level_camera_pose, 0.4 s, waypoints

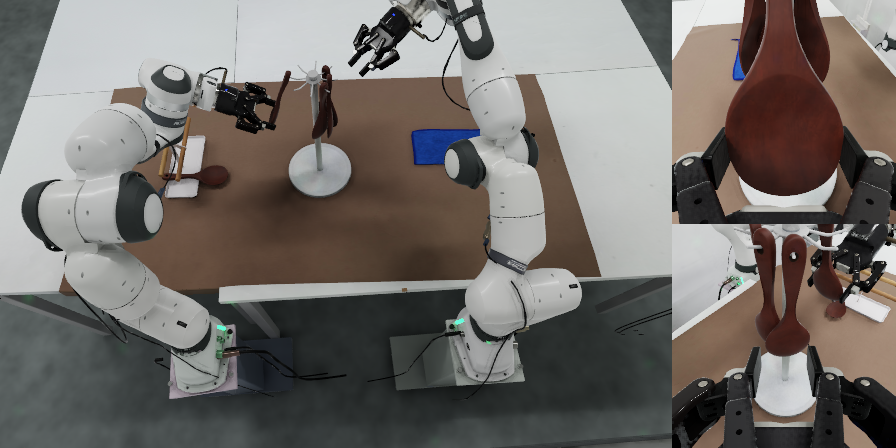R 40 789 833, -70 46 -55, -63 -2 78, 42. L -187 891 761, 90 44 -6, -8 3 -100, 76. Camera 1156, -2 90 43, 100 2 0
R510697458430546445437498578042 L453723440590544494492503400076

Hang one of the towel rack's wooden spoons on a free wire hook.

L454723440590544494493503400035
